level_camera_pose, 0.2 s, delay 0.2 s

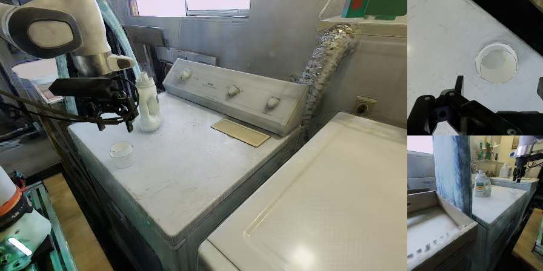R -269 302 523, 1 100 0, -98 1 18, 88. Camera 424, -3 53 85, 100 5 0
R433575381501600500402501518088

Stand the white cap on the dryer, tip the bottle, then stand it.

R432580381
